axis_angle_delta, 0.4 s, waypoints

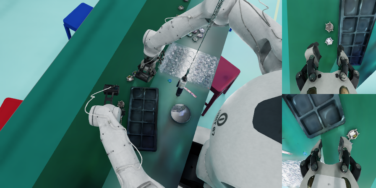R 444 -273 49, 3 41 -91, 100 -5 1, 55. L 486 -25 107, 14 -38 -91, -94 -34 -1, 55. Camera 258 186 962, 16 -37 -92, -91 -41 0

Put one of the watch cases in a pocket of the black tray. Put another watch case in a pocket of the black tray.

right position: 3.7 -1.7 0.0; rotation: -0.01 0.01 -1.00 8.8; gripper: 5.5
left position: -0.1 0.0 -2.6; rotation: 0.61 0.63 -0.48 0.3; gripper: 5.5
